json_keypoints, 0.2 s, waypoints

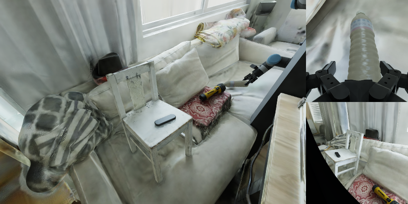R 213 -397 56, 46 48 -75, 38 -87 -32, 85. Camera 228 880 825, 48 -54 -69, -79 -61 -6
{"arm": {"points": [157.5, -455.0, 146.0, 192.8, -352.1, 73.3, 232.7, -442.7, 39.5]}}

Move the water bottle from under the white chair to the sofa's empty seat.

{"arm": {"points": [156.9, -456.5, 147.2, 192.1, -353.7, 74.1, 231.9, -444.7, 40.6]}}
